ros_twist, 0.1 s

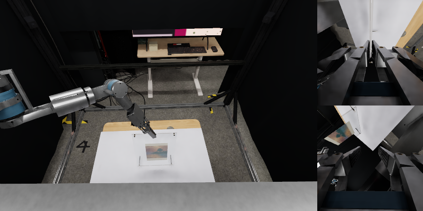R 199 -222 159, 16 91 -37, -75 -13 -65, 49. L 455 27 324, -14 -46 -88, 98 3 -18, 5. Base. Camera 51 1 1054, 64 0 -77, -1 -100 0

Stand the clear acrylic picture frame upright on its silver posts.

right_twist: {linear: {x: 0.000, y: 0.000, z: 0.000}, angular: {x: 0.00, y: 0.00, z: 0.00}}
right_gripper: {position: 0.050}
left_twist: {linear: {x: 0.005, y: 0.007, z: -0.011}, angular: {x: 0.01, y: 0.01, z: 0.03}}
left_gripper: {position: 0.000}
cmd_vel: {linear: {x: 0.000, y: 0.000}, angular: {z: 0.00}}
